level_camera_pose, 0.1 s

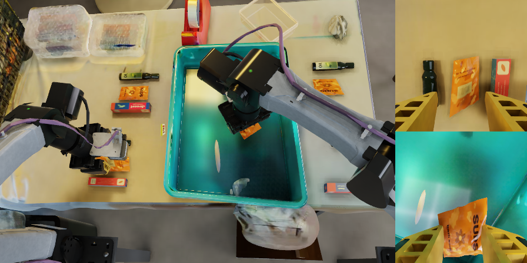R 21 744 303, -3 99 10, 90 -2 43, 34. L -315 787 242, 29 96 -1, -5 1 -100, 48. Camera 846, -11 93 35, 99 12 0
R505686326497599510590498543034 L421697310529596499495501400048

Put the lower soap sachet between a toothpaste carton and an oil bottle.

R516677322495600507581500559031 L420695310526596498495499400050
